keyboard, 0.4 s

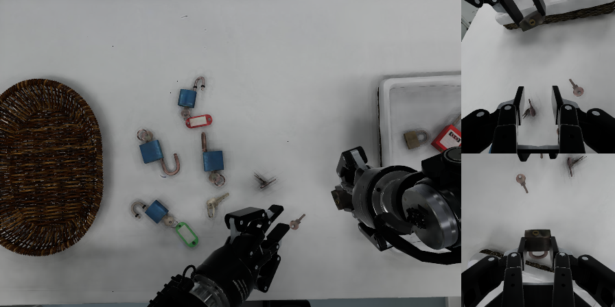R 164 585 3, -7 100 3, -34 -5 94, 31. L 61 611 -33, 60 58 55, 29 49 -82, 33. Camera 703, -2 99 12, 100 2 0

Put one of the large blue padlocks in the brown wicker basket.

R> d81 f7 i1 e8 l12 x31 L> a33 r11 w36 i12 e19 j25 z11
